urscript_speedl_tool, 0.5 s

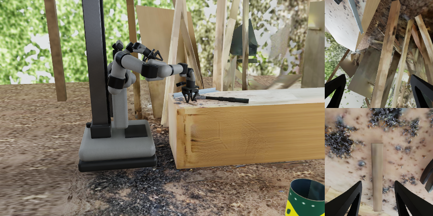R 176 580 1731, 0 100 0, 73 0 68, 45. L -25 396 2077, 79 61 7, -41 45 79, 89. Camera 1018, 0 34 94, 100 0 0

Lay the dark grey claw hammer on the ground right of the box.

speedl(in_tool([-0.008, 0.081, -0.154, -0.10, -0.16, -0.31]), a=5) # right
rq_move(108) # right
speedl(in_tool([0.000, 0.000, 0.000, 0.00, 0.00, 0.00]), a=5) # left
rq_move(2) # left
